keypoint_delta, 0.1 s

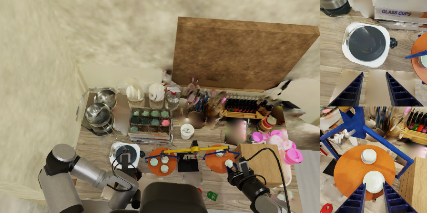R 364 1143 304, -31 57 76, 93 0 38, 32. L -121 1170 289, -4 82 58, 100 0 7, 46. Camera 1301, 2 88 48, 100 -2 0

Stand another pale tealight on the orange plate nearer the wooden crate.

R496502509511500504491500496 L500500500505500500496501499
